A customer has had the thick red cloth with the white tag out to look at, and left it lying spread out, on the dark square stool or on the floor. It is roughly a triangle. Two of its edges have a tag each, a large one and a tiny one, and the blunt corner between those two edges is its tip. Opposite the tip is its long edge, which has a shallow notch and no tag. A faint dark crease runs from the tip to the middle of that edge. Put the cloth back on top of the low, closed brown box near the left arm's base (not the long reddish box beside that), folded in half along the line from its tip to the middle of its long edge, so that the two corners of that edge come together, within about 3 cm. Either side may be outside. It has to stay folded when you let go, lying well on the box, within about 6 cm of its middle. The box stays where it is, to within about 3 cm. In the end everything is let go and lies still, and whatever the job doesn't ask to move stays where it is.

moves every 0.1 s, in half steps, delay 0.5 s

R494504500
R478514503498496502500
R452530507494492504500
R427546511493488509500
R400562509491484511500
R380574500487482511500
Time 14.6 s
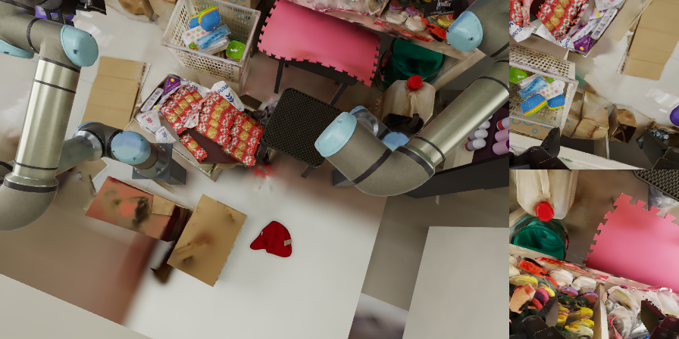C578 R641679412501588548400500502087 L371676408500587549400502497088

R361586489485478509500
R350594476481478509500
R341600459480476507500
R335604439478474505500
R338606417478472503500
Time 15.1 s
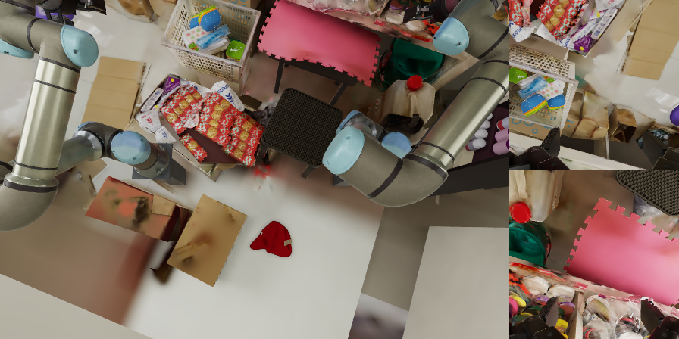C578 R626689414492590543400495493087 L371676408500587549400502497088

R347606398478474499500
R360604383480474497500
R377600374481476493500
R397592369483476493500
R417584369485478491500
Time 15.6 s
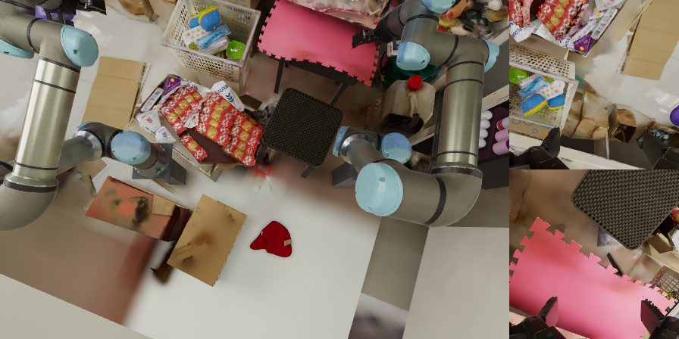C578 R590711405480594526404486476087 L371676408500587549400502497088

R437576376487480491500
R454566389489482491500
R470552408491486493500
R481538431496490494500
R491522459498494496500
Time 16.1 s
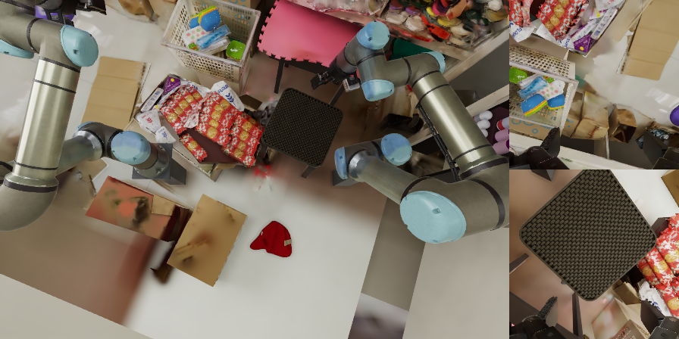C578 R561734377480598507410484459087 L371676408500587549400502497088

R497510482
R500502496
hold
hold
hold
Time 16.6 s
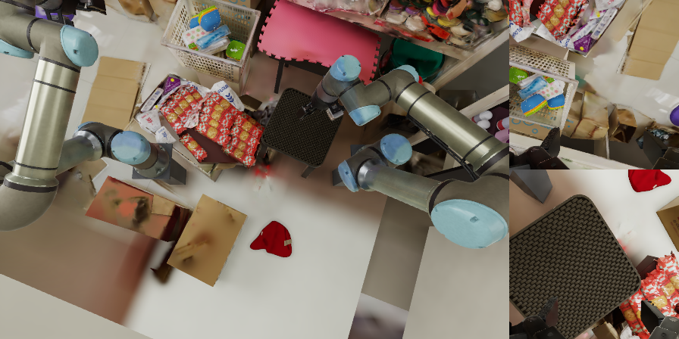C578 R552747355486599498415487450087 L371676408500587549400502497088

R498502498
R486502495498496498500
R469504490498492496500
R451504483495488492500
R434510474495486490500
R417518464495482488500
R404530448497480486500
R393542431497476484500
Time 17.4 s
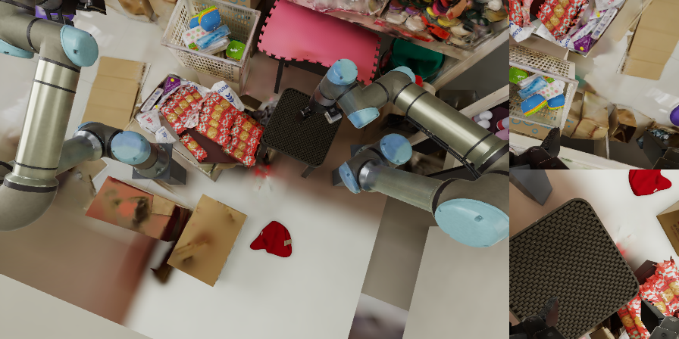C578 R550748353487599497416487448087 L371676408500587549400502497088

R384558410499474482500
R380574388501472482500
R382592362505472480500
R391610337507470480500
R407626314509470481500
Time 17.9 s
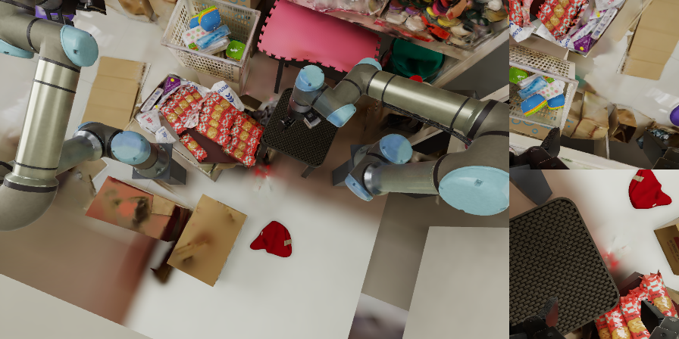C578 R533752344497600492422493437087 L371676408500587549400502497088

R430642296511470483500
R457652286513470485500
R485660283515470485500
R512662289515470489500
R536662299515472491500
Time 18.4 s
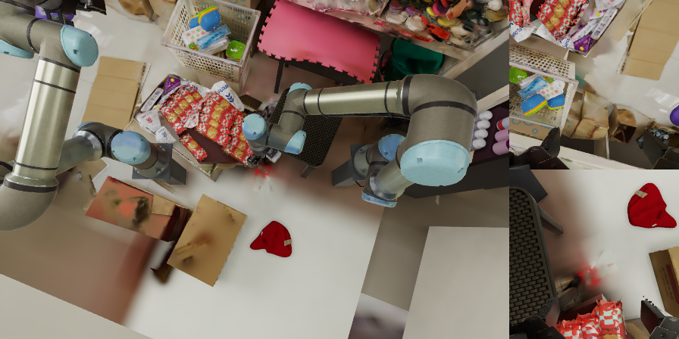C578 R507772314514599496439505421087 L371676408500587549400502497088

R556654320516474493500
R568642343516478495500
R571624371514480497500
R565604397510484497500
R553578428508488499500
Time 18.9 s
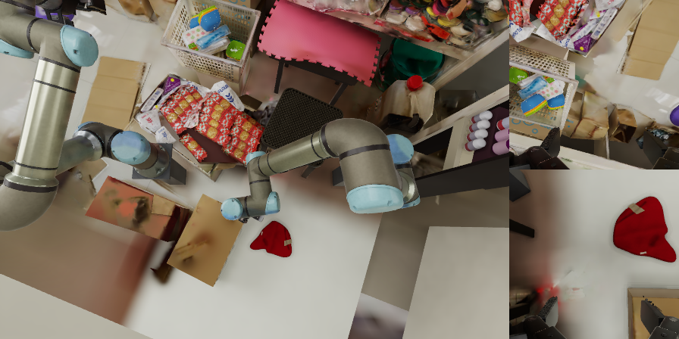C578 R501808265525596511461521410087 L371676408500587549400502497088

R533548458504492500500
R515520483
R502506496
hold
hold
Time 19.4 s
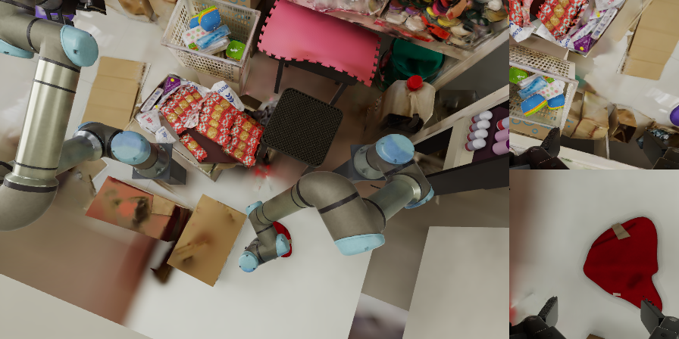C578 R516837234525593525477531408087 L371676408500587549400502497088

hold
R506540472
R528626416
R562706374500502500500
R571696389
R544606445
R513528487
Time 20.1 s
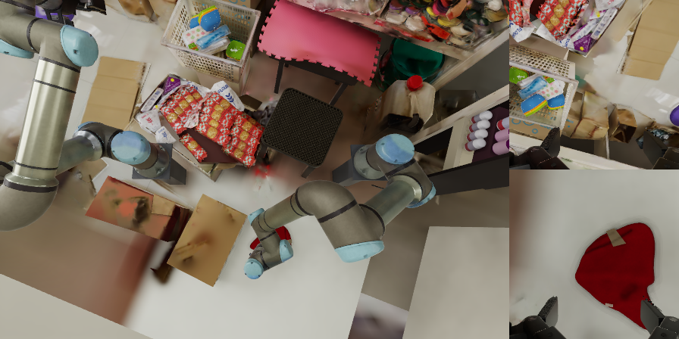C578 R519842230524593527479533408087 L371676408500587549400502497088

hold
hold
hold
hold
R500514500
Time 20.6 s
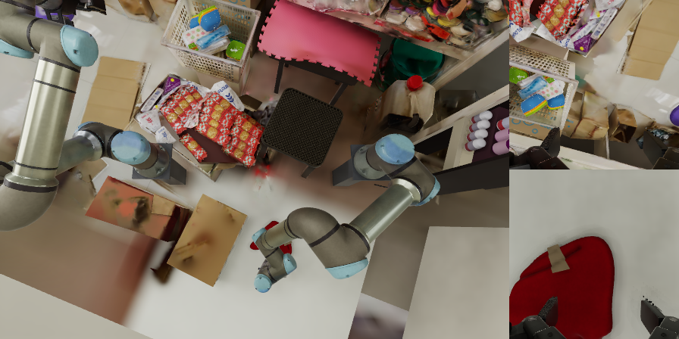C578 R529874210525593527478533408087 L371676408500587549400502497088

R502544500
R504560500
R506542500
R504514500
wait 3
R502502500500500500460
R502502500500500500460
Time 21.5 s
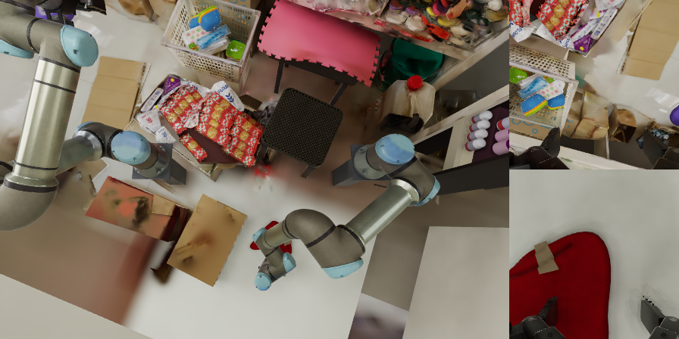C578 R530881211524593527478532408087 L371676408500587549400502497088

R502502500500500500460
R502500500500500500460
R502500500500500500460
R500500500500500500460
R498500500500500500466
R498500500500500500481
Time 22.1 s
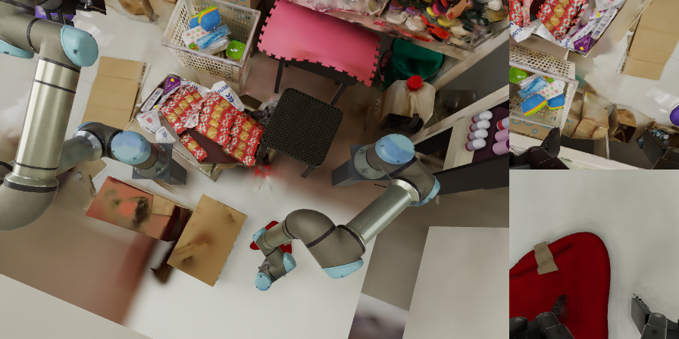C578 R530881210524593527478532408063 L371676408500587549400502497088

R500500500500500500491
R500500500500500500491
R500500500500500500491
hold
hold
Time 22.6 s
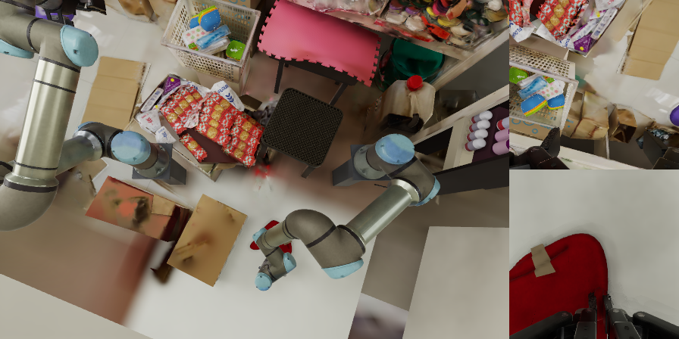C578 R530881210524593527478532408009 L371676408500587549400502497088

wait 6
R488482501500498504491
R454432501501496518491
R412358504503492538491
R380284510504490556491
R375232525504490566491
R386202538505494572491
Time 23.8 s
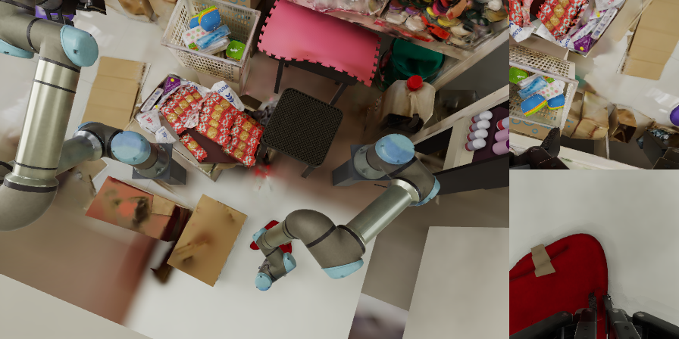C578 R530881210524593527478532408009 L371676408500587549400502497088

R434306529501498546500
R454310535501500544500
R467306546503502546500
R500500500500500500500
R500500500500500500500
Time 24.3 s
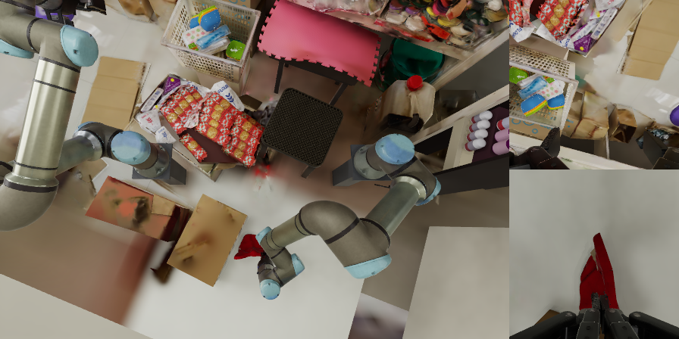C578 R509840214488595530473526407002 L371676408500587549400502497088

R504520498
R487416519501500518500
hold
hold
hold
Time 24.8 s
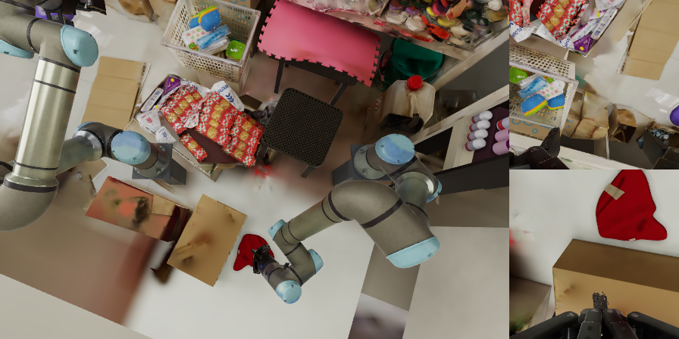C578 R501811220465588532468520408000 L371676408500587549400502497088

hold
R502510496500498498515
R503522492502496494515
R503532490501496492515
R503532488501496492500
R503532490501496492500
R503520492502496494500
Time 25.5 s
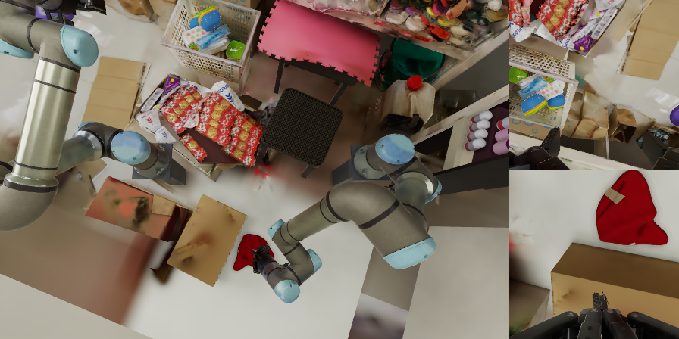C578 R500807221463587532467520407000 L371676408500587549400502497088

R504520494500496494523
R503522492500496494523
R503530490501496492523
R503530490501496492510
R505532490501496492500
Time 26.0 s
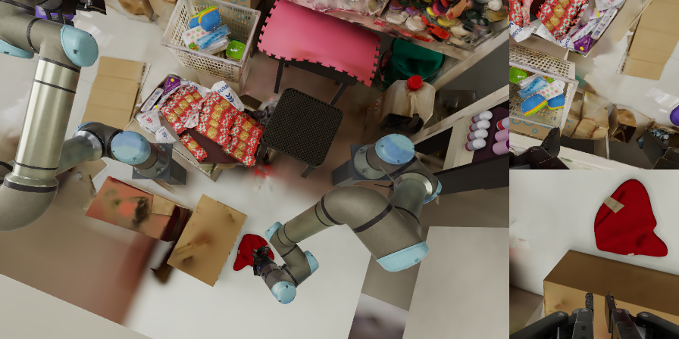C578 R501813218467589531472522407015 L371676408500587549400502497088

R505532488501494492500
R503532488501494490500
R503524492501496492500
R503524492501498492523
R503526492502496494523
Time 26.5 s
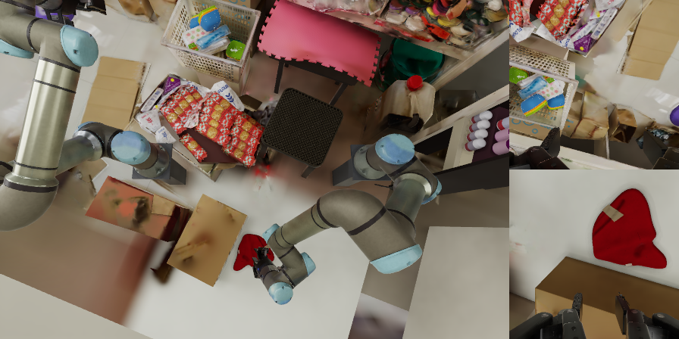C578 R502819216471591531476524406038 L371676408500587549400502497088

R505532488501494492523
R505532490501494492510
R503532490501496492500
R503530490499496492500
R505530490501496492500
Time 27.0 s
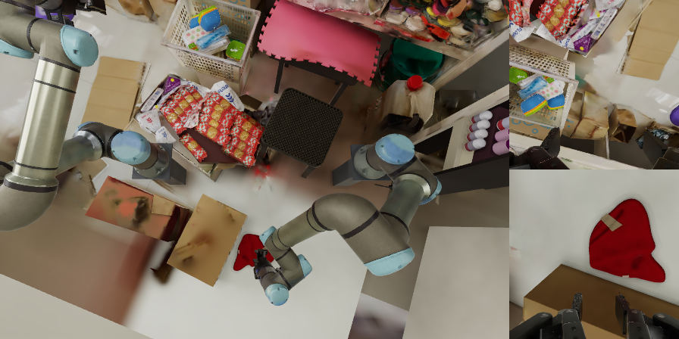C578 R502825214476592531481527406045 L371676408500587549400502497088

R505526492501496492500
R503526492501496492523
R503528490499496492523
R503532490501496492523
R503532490501496492510
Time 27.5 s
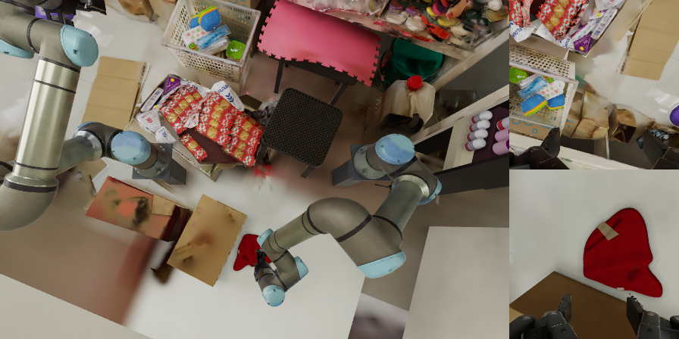C578 R503833211480593531486528405062 L371676408500587549400502497088

R505530490501494492500
R505530490501494492500
R505530490501494492500
R503526492501496492500
R503526490501496492500
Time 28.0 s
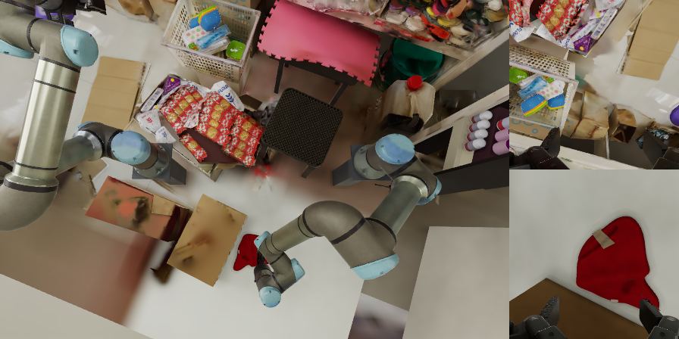C578 R504839209485594531491530405085 L371676408500587549400502497088

R503528490501496492500
R505532490501496492500
R505532490501496492500
R505530490501496492500
R505530490501494492500
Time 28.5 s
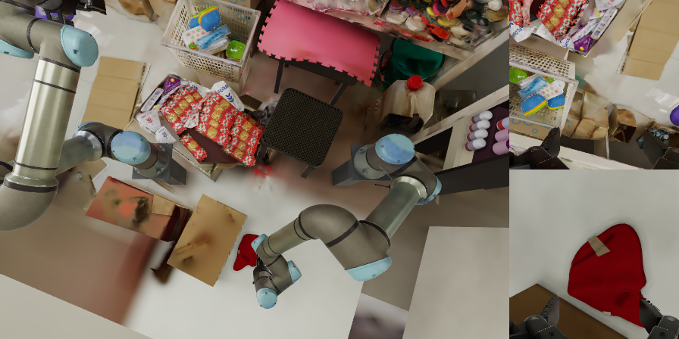C578 R505845207490594531497531405085 L371676408500587549400502497088

R505530490501494492500
R503526490499496492500
R503526490499496492500
R505528492501496492500
R503532492501496492500
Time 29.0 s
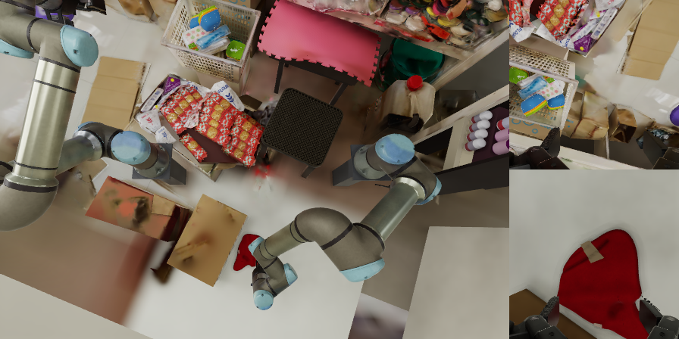C578 R506852204495595532503532405085 L371676408500587549400502497088

R505530490501496492500
R505528490501496492500
R503526492502496494500
R504524494502496494500
R504520494500496494500
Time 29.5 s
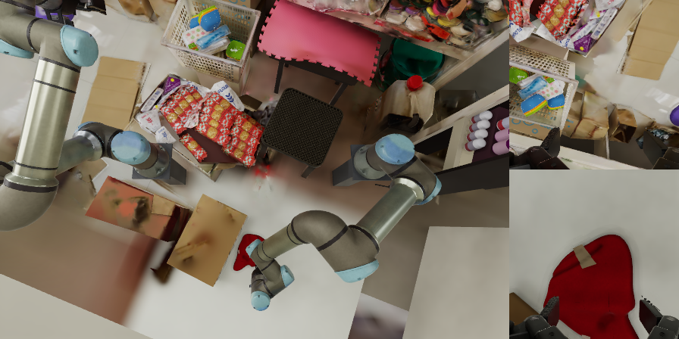C578 R507859202500594533508533406085 L371676408500587549400502497088

R504518494500498494500
R502514496
R502512498502498498500
R502512498
R502514496502498496500
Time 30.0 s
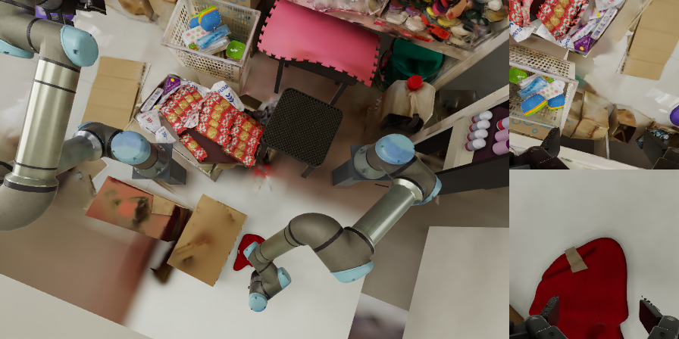C578 R508864200504594534513533406085 L371676408500587549400502497088

R502512496
R502510496500498496500
R502510498
R502510498
R502508498500498498500
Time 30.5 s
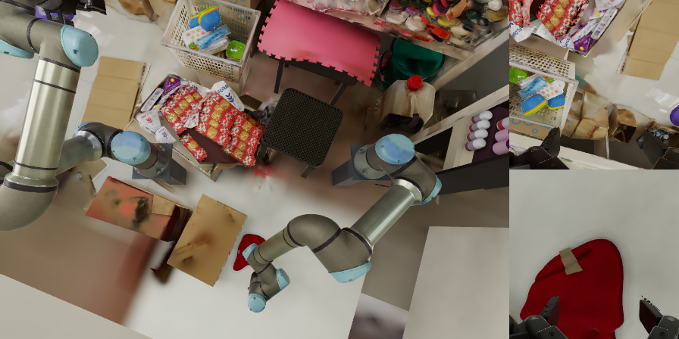C578 R508868198506594534515533407085 L371676408500587549400502497088

R502508498
R500508498
R500508498502500498500
R502506498
R502506498
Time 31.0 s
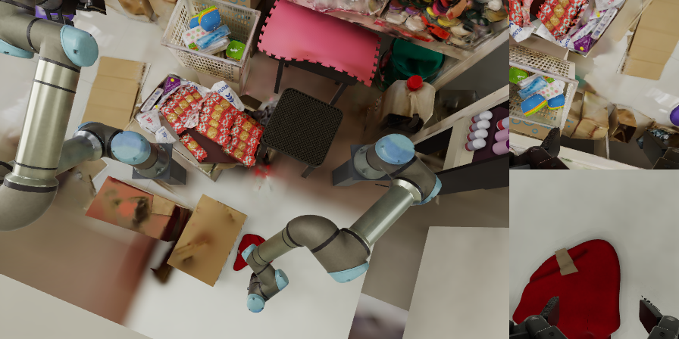C578 R509870198508594534517533407085 L371676408500587549400502497088

R502506500500500498500
R502506500
R502506500
R500506500500498498500
R500506498
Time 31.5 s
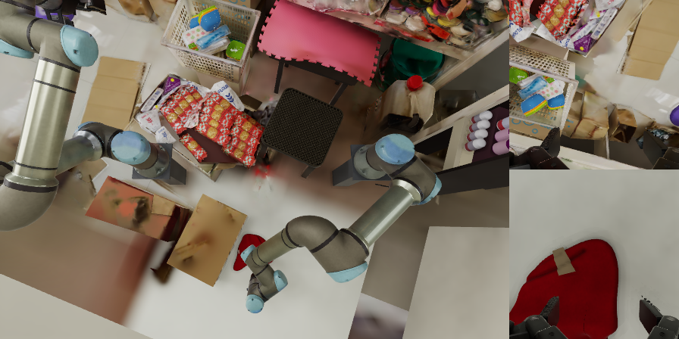C578 R509871197509593535518533407085 L371676408500587549400502497088

R500506498
R500506500
hold
hold
hold
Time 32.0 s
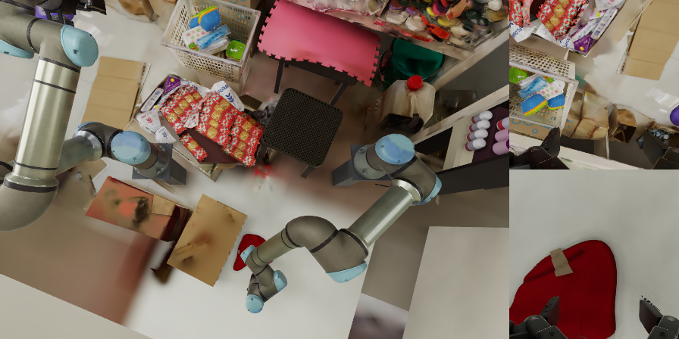C578 R509872197510593535519533407085 L371676408500587549400502497088

hold
R498518498
R498552498500498500500
R498564498
R500542500
R500512498
hold
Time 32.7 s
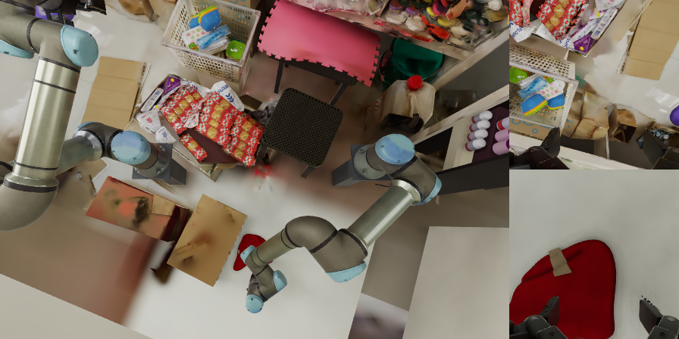C578 R509873197510593535520532408085 L371676408500587549400502497088

hold
hold
hold
R500500502502500500460
R500500502500500500460
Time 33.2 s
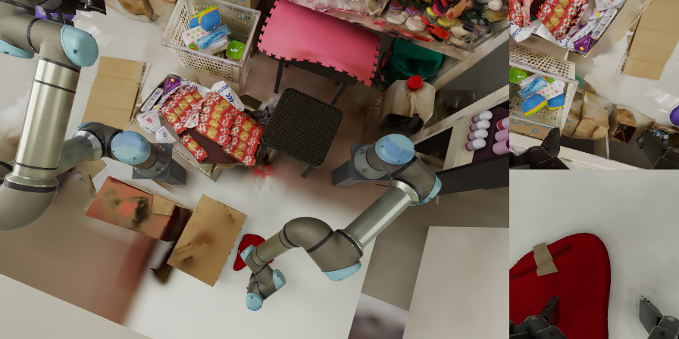C578 R509882196510593535521532408085 L371676408500587549400502497088

R500500500500500500460
R500500500500500500460
R496496498500500500460
R498498500500500500460
R500500500500500500468
R500498500500500500484
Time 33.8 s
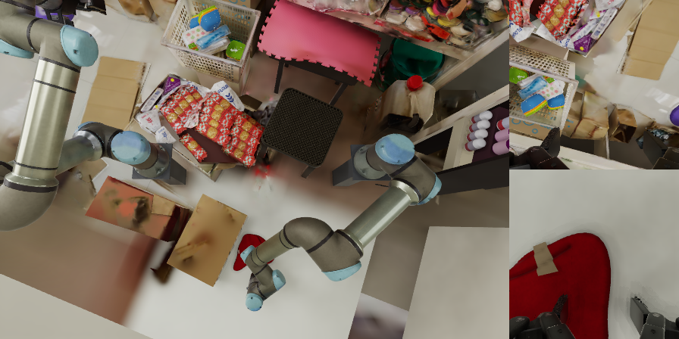C578 R509882196510593535521533408061 L371676408500587549400502497088

R500498500500500500491
R500498500500500500491
R498500500500500500491
hold
hold
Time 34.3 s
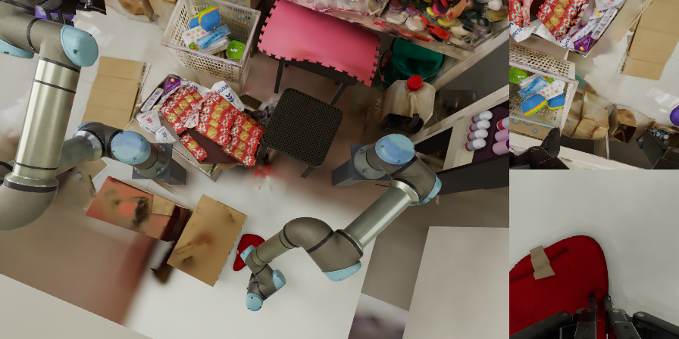C578 R509882196510593535521533408009 L371676408500587549400502497088

hold
hold
hold
hold
hold
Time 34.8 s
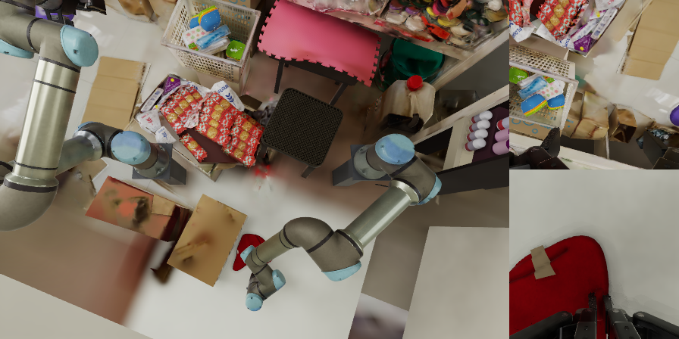C578 R509882196510593535521533408009 L371676408500587549400502497088

hold
R496488494498500502491
R481452483495498512491
R462398465492494527491
R446342450487492539491
R446298444483492547491
R454266449480494554491
R469246458478496558491
R486244473478498556491
R501256488477500552491
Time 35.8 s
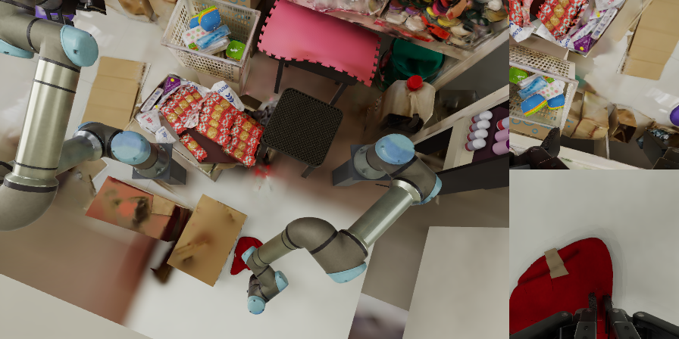C578 R504871193499595532520532407009 L371676408500587549400502497088

R514288499479500544491
R519334507482500535491
R515396507489500521491
R508454503495500510491
R502486500
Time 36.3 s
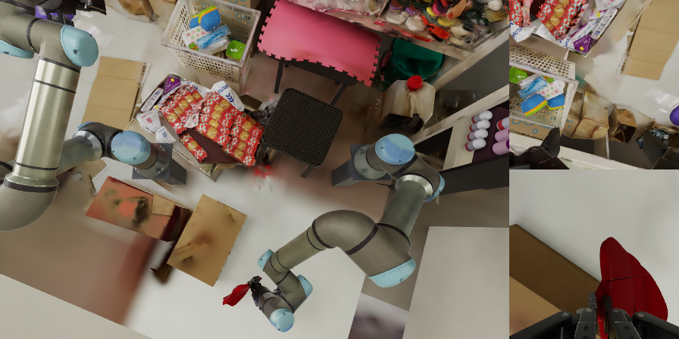C578 R496817184459590516511523403009 L371676408500587549400502497088

R502496498
hold
hold
hold
hold
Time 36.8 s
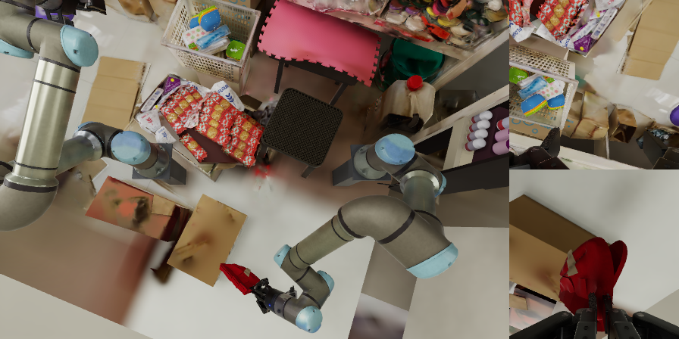C578 R499789185441580508507515401009 L371676408500587549400502497088

R487504515
R446518558500500496491
R394534619500498494491
R354548680499498492491
R343552723498496494491
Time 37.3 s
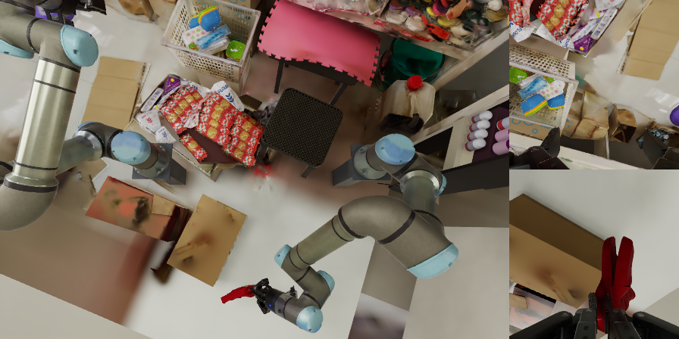C578 R499789184441580508507515401009 L371676408500587549400502497088

R351548751498494498491
R375540757500492502491
R404530739502494504491
R435522695502496506491
R464514625
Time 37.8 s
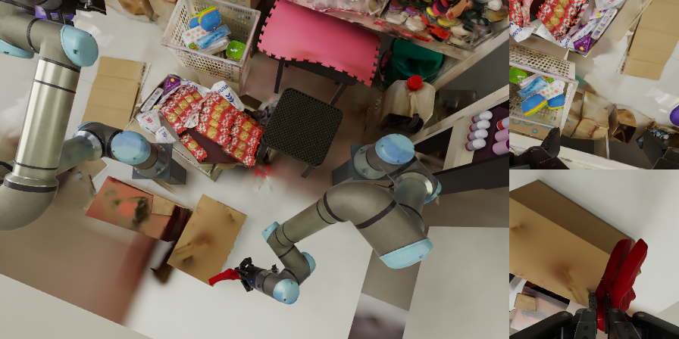C578 R479794208443582506509514401009 L371676408500587549400502497088

R488508555
R497504512
hold
hold
hold
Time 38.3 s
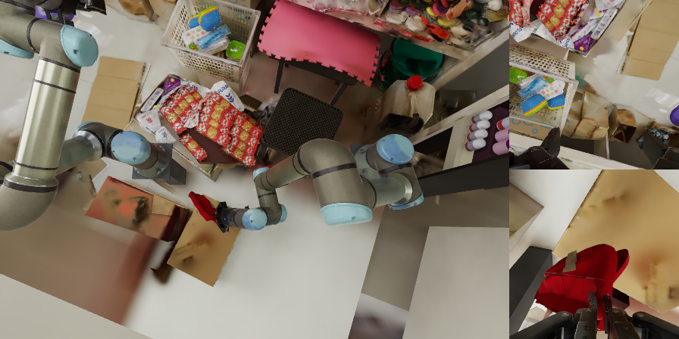C578 R455801260441581504513515402009 L371676408500587549400502497088

hold
hold
hold
R500502498500496500491
R502506494504492500491
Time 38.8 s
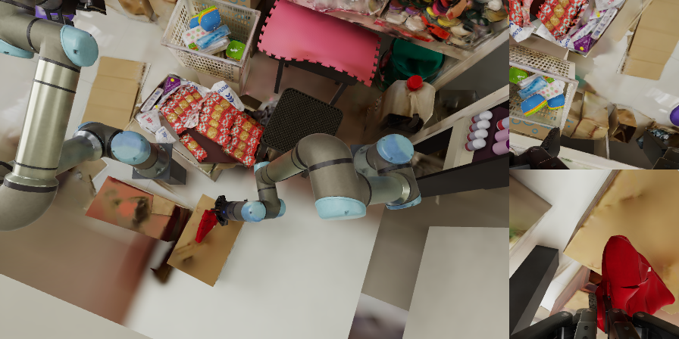C578 R454801264441580504513515402009 L371676408500587549400502497088

R501512488510484497491
R505520482516478495491
R504526474518470495491
R506532468522462495491
R506536464524456494491
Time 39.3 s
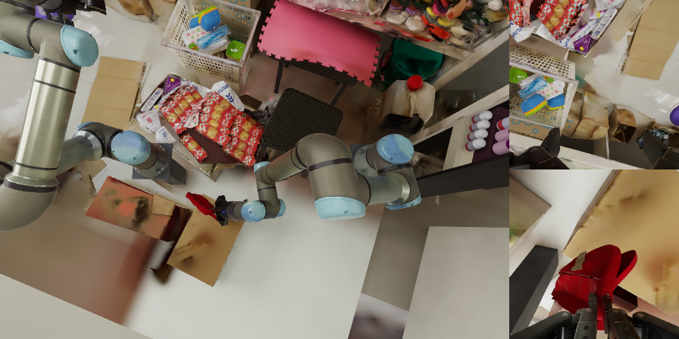C578 R454802264441581504515515402009 L371676408500587549400502497088

R507538461528452494491
R511542457530448492492
R513546455530446492492
R515548453530444492492
R515548455530442494492
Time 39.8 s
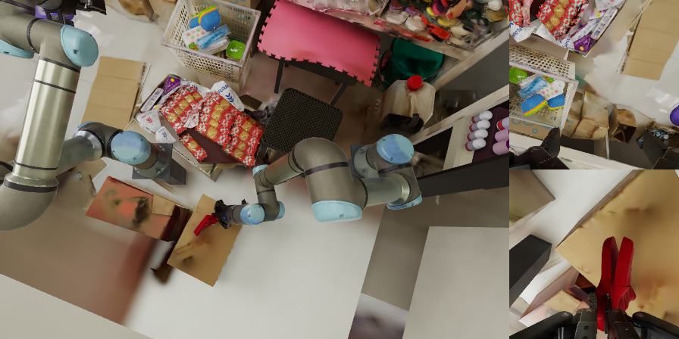C578 R454807259443582501536527411009 L371676408500587549400502497088

R517546455530440494492
R517546457530442496492
R517546457528444496492
R517544459526448496492
R518540463522452497492
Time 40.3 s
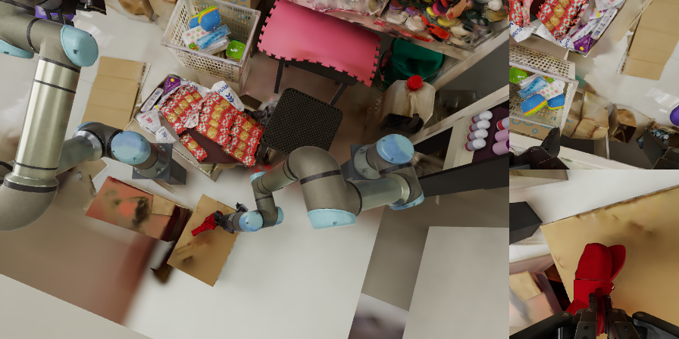C578 R457817249448585498570541442008 L371676408500587549400502497088

R516536467520456497492
R514532473518462497492
R512526477514468497492
R511518481510476499492
R507512487506486500492
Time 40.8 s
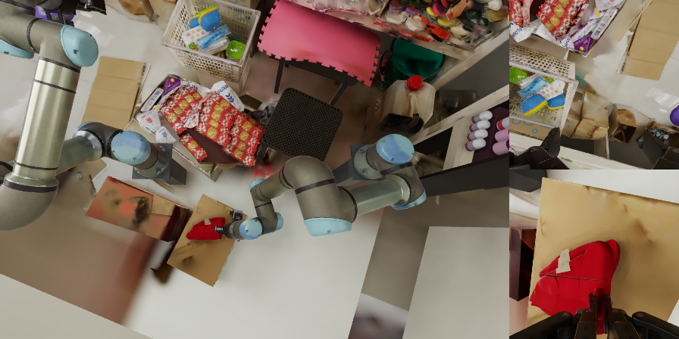C578 R460827240452588495588547488008 L371676408500587549400502497088

R504506494502494500492
hold
hold
hold
hold
